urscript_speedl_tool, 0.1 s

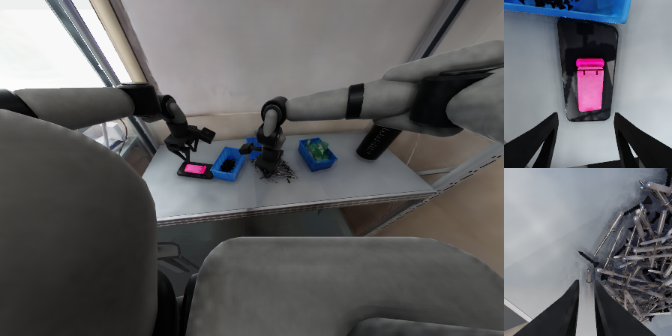R 58 397 349, -1 100 0, 45 0 89, 14. L -229 340 398, 0 100 1, -16 0 -99, 54. Base. Camera 430, 0 72 69, 100 0 0

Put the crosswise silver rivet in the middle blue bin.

speedl(in_tool([0.005, 0.008, -0.012, -0.04, 0.01, -0.01]), a=5) # right
rq_move(209) # right
speedl(in_tool([0.000, 0.000, 0.000, 0.00, 0.00, 0.00]), a=5) # left
rq_move(99) # left
set_base([0.000, 0.000, 0.00])
